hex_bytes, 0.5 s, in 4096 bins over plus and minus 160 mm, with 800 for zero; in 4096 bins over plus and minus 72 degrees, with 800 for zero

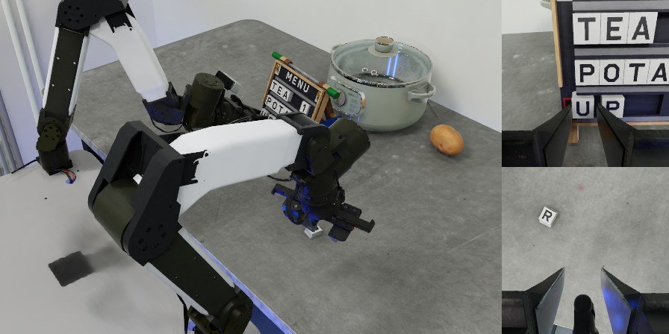R 121 635 649, 19 94 27, 82 0 -57, 37. L 24 670 1060, 79 34 51, 54 0 -84, 25. Camera 736, 0 61 79, 100 0 0

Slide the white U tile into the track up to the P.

8008008008008008009348108837FE7FB7F67FFB74
